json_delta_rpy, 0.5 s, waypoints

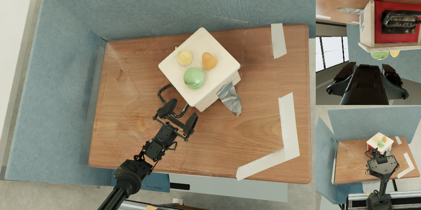R 311 -33 132, 86 -50 -10, 50 87 1, 48. Camera 163 -243 784, 22 38 -90, 14 -92 -35

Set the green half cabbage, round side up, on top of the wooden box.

{"arm": {"position": {"x": -20.0, "y": -8.5, "z": 5.9}, "rotation": {"roll": -0.2, "pitch": 0.1, "yaw": -0.1}, "grip": 1.00}}
